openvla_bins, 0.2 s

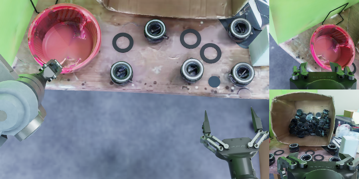R 214 44 987, -8 -86 51, 100 -7 4, 103. L -211 -42 1042, 3 -25 97, 77 -61 -18, 62. Camera 1116, 0 -26 -97

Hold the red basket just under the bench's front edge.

128 128 128 128 128 128 255 127 125 132 117 127 102 131
